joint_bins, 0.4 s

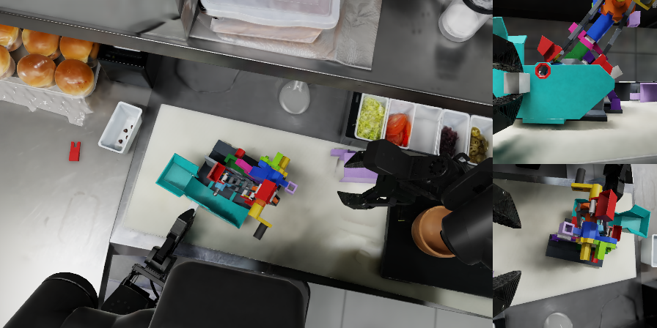R joints -61 -76 58 -133 -41 50 51, 365 -170 282, 5 52 -85, 100 -8 1, 55. L joints 44 22 -18 -98 -83 9 45, 243 158 78, 96 -29 0, 0 0 -100, 26. Camera 153 -9 1110, 23 6 -97, 23 -97 0

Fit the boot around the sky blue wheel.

128 128 128 128 128 128 128 152 124 130 124 128 130 131 125 31
